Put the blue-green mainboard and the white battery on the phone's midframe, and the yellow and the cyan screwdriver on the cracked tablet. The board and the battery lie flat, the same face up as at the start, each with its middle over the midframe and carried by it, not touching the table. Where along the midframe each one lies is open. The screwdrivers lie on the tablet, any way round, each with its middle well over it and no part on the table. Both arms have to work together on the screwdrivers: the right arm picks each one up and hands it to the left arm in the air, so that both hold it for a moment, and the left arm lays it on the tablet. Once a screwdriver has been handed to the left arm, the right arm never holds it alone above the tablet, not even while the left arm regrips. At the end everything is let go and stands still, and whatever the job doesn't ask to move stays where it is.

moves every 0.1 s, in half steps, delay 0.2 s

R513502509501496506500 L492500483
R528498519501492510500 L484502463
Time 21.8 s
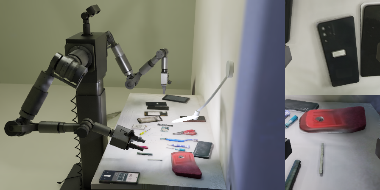C520 R501691590593535490491496401080e350668595 L541692795501600498486498401080e484669810

R538492522500480524500 L469504429500502504500
R541492526500468538500 L456504402501502508500
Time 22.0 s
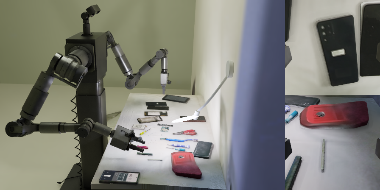C520 R502693592591541492493497400080e354670593 L539692793501600498487498401080e483669807

R544480516492458537500 L452506384501506508500
R543480512490452535500 L447506377501506510500e491502435
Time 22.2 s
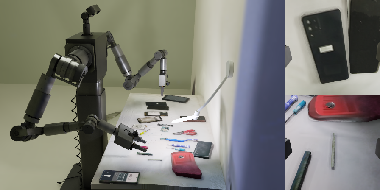C520 R505695596583556504505500400080e366674583 L535693784498600499487499401080e482670801

R545482505485450534500e682494393 L445504373501506510500e496498438
R545482503483450532500e685486425 L446504381503508510500
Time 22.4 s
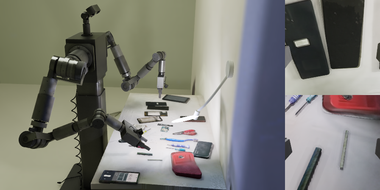C520 R508695600571568518525500403080e383675570 L529693771494600500486499401080e481671794

R545482505481450528500 L443504379503506510500
R545482507479450526500 L443504375501506508500
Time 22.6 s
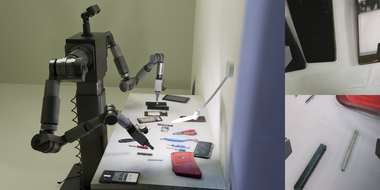C520 R510696601555579527544500410080e402674562 L523694759490600501484500401080e480670787

R541484512475450527490 L443504375499506506500e495488448
R542486514472450525490 L443504375500506502500e500486458
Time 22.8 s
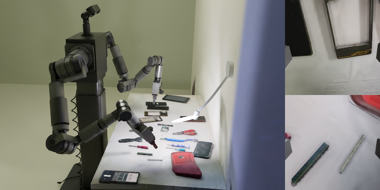C520 R513696602539587530561500421080e420672558 L517695747487599503483500402080e478670779

R542486516470450523491 L448504385502508498500
R542488516468448519493 L446502381500506500500
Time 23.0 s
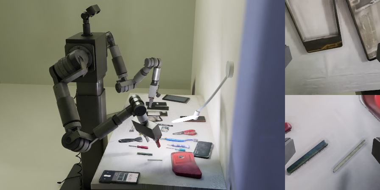C520 R516696604519595525579501439069e440667560 L510696731486599503481500402080e477668772

R540488518467446515492 L443506379
R538490518467448511493 L446508381498506500500
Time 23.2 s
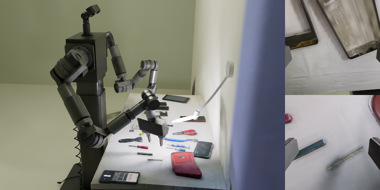C520 R518696606509598519588501452065e451663562 L506697721486599503480501402080e476667768

R540492520476442504491 L453520396500506498500e543460486
R540494520484438502493 L461532410e541458484
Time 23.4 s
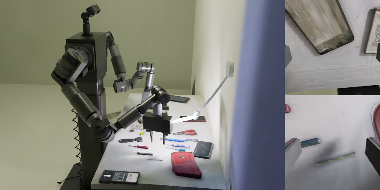C520 R522696608501600508596501471059e461658566 L499698708484599502479499402080e478664764

R500500500500500500500 L500500500500500500500
R500500500500500500500 L500500500
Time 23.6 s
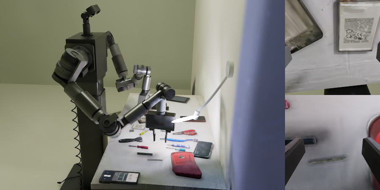C520 R522695610498600505598503479053e464657568 L494702697485599502479499402080e482661764

L493512475
L491502487
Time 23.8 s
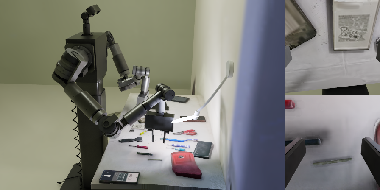C520 R521696610498600506598503478052e464658568 L496702699485599502480499402080e484660764

R504496496 L498498496
R504498496
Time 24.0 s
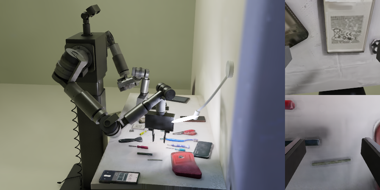C520 R521696610498600506598503479052e465657569 L494702697484599502478498402080e483660764

L500496496
hold
R497498514 L500500496
R493500531 L499502494
R497502547496480500500 L497506490502502498500
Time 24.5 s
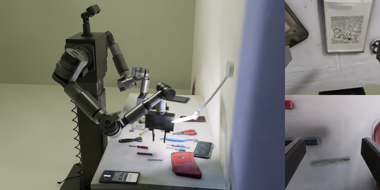C520 R521696612498600505598503479052e465657570 L494702697484599502479499402080e483660763

R500502556492460501500 L497510488
R513498549490448499500 L497512490
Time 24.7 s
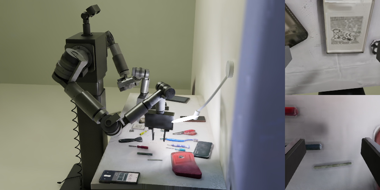C520 R520696615497600504599503485052e467657572 L494703696485599502479499402080e483659763

R524498536488440497500 L499516494502502498500
R532500523487442495492e531484529 L500512498
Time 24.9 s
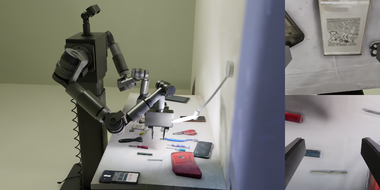C520 R521696621497600498599503511052e471655575 L494705695486599503478500402080e483659762

R540500516487442495492e525488528 L498508500
R539500512489442495494 L500504500
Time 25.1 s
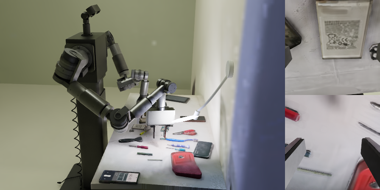C520 R524696623499600494596502528047e474654578 L494705695486599504478500402080e483659762

R541500506491442493500 L500502500
R540500500491442491495
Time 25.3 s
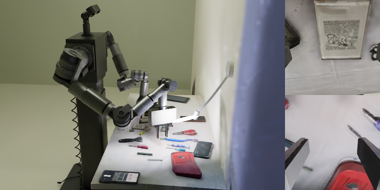C520 R529697625503600491587502550042e476652579 L494706695486599503478500402080e483659762

R540500496491442491500e498502500
R542502494491442489495e490512501
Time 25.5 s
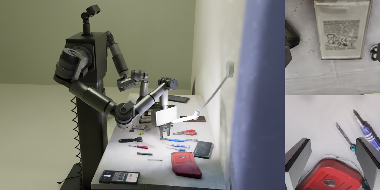C520 R533697625509599489573501568039e477650579 L494706695486599503478500402080e483659762

R538506500495444488500
R548522495497458492500
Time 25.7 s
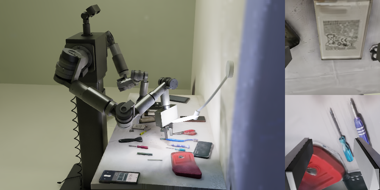C520 R538696625516598489555501583036e477650578 L494706695486599503478500402080e483659762

R557536488497472494500
R533538491498488498500e488524519
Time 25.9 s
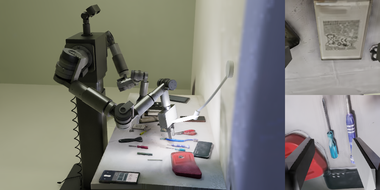C520 R543699625521597491539500592034e476650577 L494706695486599503478500403080e483659762

R510538495e481536526
R499526508
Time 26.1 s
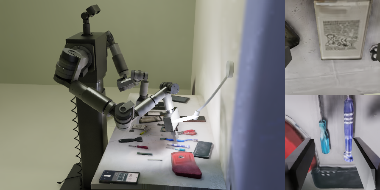C520 R549702622524597491534500594034e475652578 L494706695486599503478500403080e483659762

R496508502
hold
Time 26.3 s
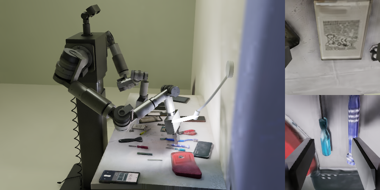C520 R548706623522597491534500594034e474654579 L494706695486599503478500403080e483659762

hold
R499504492500498500494 L497508494
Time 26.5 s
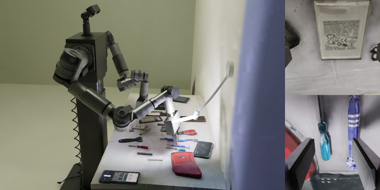C520 R548706623522597492534500594034e474654579 L494706695486599503478500403080e483659762

R496506484500496500494 L497516488
R496520482500496500494 L497530488
R496534484500496500495e476526502 L497540488
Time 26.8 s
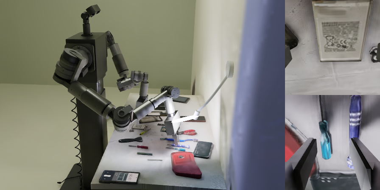C520 R548706622523597492533500594029e473655578 L493708694486599503478500403080e483659762

R495532490e477528510 L497534494
R494526503 L498526500
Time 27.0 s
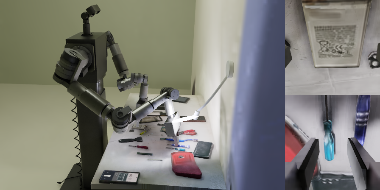C520 R548709620524597492531500595025e471657578 L493712692486599503478500402080e482660762

R498514502 L498514500
R498504500 L498502500
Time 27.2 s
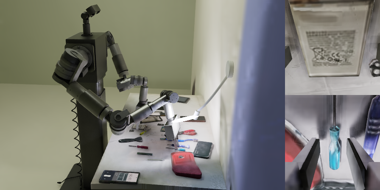C520 R547712620523597492531500595025e470658578 L493714691486599503478500403080e482660762

hold
hold
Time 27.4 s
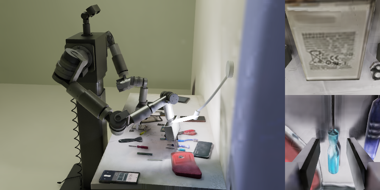C520 R547712620523597493531500595025e469659579 L493715692486599503478500403080e481660762

L500502500
L500504500
hold
L500502500
L502504500e490506499
L500504502e490508499
L500500500
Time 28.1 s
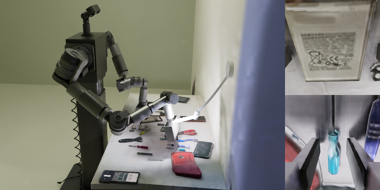C520 R547712620523597493531500595025e469659579 L493716692487599504477500403080e481661762

L500500500
L500498502
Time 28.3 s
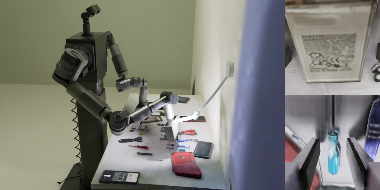C520 R547712620523597493531500595025e469659579 L493716692486599503477500403080e481661762

hold
L500500500500500500470
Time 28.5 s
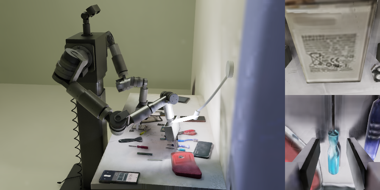C520 R547712620523597493531500595025e469659579 L493716692486599503477500403080e481661762

L502500500500500500470
L500500500500500500488
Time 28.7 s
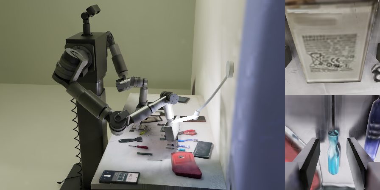C520 R547712620523597493531500595025e469659579 L493716692486599503477500403064e481661762

L500500500500500500488
L500500500500500500488
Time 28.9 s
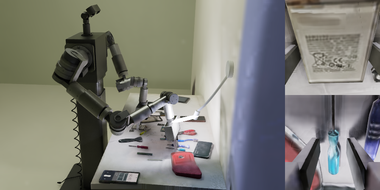C520 R547712620523597493531500595025e469659579 L493716692486599503477500403063e481661762

hold
R502502500
hold
R500502500
R500504500
R500504500e493512511
R500504500e491512513
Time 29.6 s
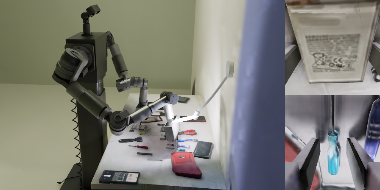C520 R547712620523597493531500595025e469659579 L493716692486599503477500403063e481661762

R498506504
R500504500
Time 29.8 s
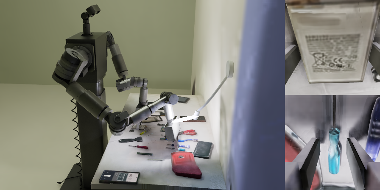C520 R548713620524597492531500595025e468660580 L493716692486599503477500403063e481661762

R500504500
hold
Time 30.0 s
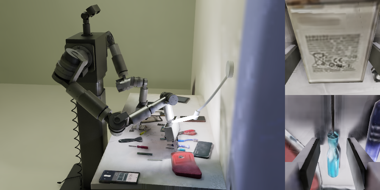C520 R547713620523597492531500595025e468661580 L493716692486599503477500403063e481661762

R500504500
Re495510513
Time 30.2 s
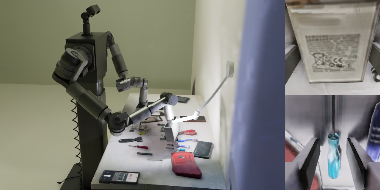C520 R547714620523597492531500595025e468661580 L493716692486599503477500403063e481661762

R502504500e493510513
R500506504
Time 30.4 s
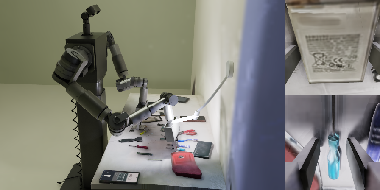C520 R548714620524597492531500595025e468661581 L493716692486599503477500403063e481661762

R500504502
R500504500
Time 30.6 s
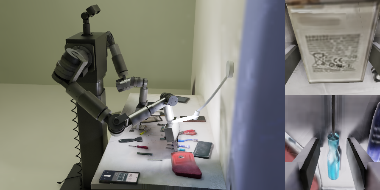C520 R547714620523597492531500595025e467662582 L493716692486599503477500403063e481661762

hold
R500502500
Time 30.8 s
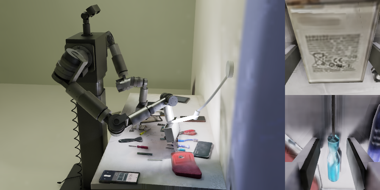C520 R547715620523597493531500595025e467662582 L493716692486599503477500403063e481661762

R500500500
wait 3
R500500502500500500475
R500500500500500500475
R500500500500500500490
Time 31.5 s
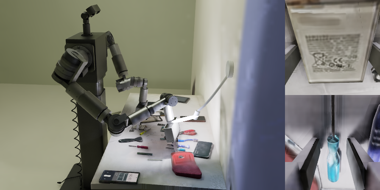C520 R548715620523597492531500595011e467662582 L493716692486599503477500403063e481661762

R500500500500500500490
R500500500500500500490
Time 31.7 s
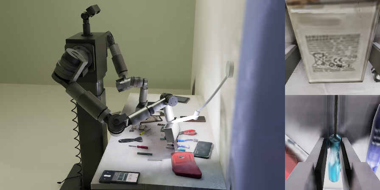C520 R548715620523597492531500595011e467662582 L493716692486599503477500403063e481661762

hold
R500484500 L502480502
R500468500 L502460502
R499454508500518500490 L531452531500486498490
R498444516500536500490 L561450564500472498490
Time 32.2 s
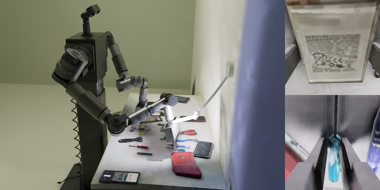C520 R547712620523597492531500595011e468661582 L493712692486599504477500403063e482660762

R499454526500548498490 L581474586498458500490
R499468530502556498490 L590496595498448500490
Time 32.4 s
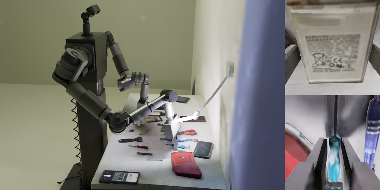C520 R546707621520597489544501590011e470660585 L498706699487599503487501401063e485660766

R495478535502558500490e518500577 L586512598500452500490
R494482535502558500490e516498581 L582516592500458500490
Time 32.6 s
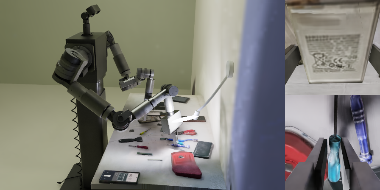C520 R546703623518597484563500577011e473659591 L508705708486599499507500400063e487662774

R490486543502558500490 L553524563500476500490
R492488539502558500490 L528530533500492500490
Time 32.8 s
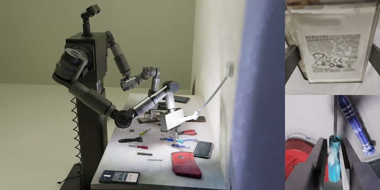C520 R545701626515597480580500560011e475659599 L516707718486599497522500403063e488663781

R492490541502558500490 L510518515e515494527
R492492539502560502490 L500504504e516490518
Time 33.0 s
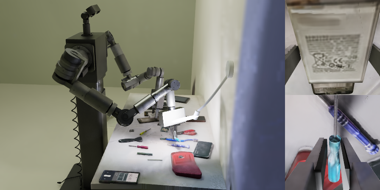C520 R544700629509597478592500540011e477658606 L520710722487599496526499403063e489664785

R492492541502558502490 L505500506
R492492539500558500490
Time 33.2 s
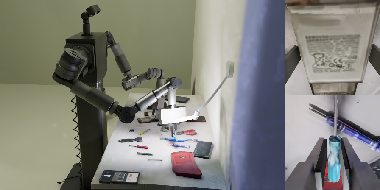C520 R543700633503597476599501516011e478656612 L520711722486599496527500404063e490663786

R490494543500554500490e507480564
R491494547502550500490e504480560
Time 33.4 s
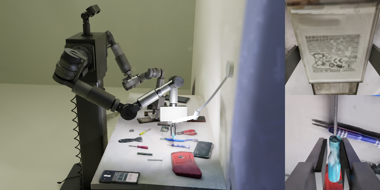C520 R542699636498597476600501492011e480653618 L520710723486599496527500404063e490663787

R489496549504528500490
R490496543
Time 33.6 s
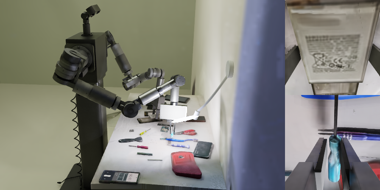C520 R541698640493597477596500472011e480652624 L520710723486599496527500404063e490663787

R494498525 Le509492507
R499498508 Le509494507
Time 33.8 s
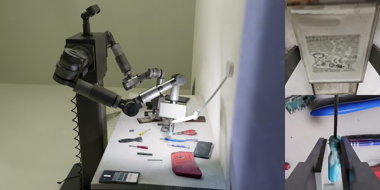C520 R540698645493597478595500470011e480651627 L520710723486599496527500404063e490663787

hold
hold
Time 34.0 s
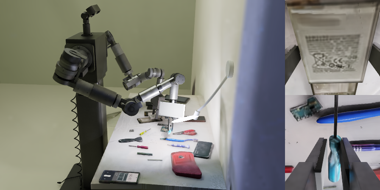C520 R540698646493597478596501470011e480650628 L520710722486599496527499404063e491663788

hold
hold
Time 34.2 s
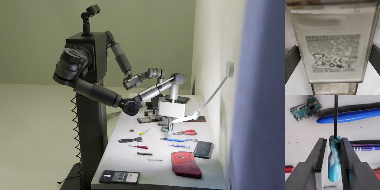C520 R540698646493597478596501470011e480650628 L520710722486599496527500404063e491662788

L500506498
L500512498
L498514500
L498514502
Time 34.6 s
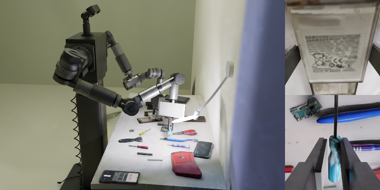C520 R540698646493597478596501470011e480650628 L521711722487599495527499404063e491663788

L498508500502500500514
L500504500502500500511
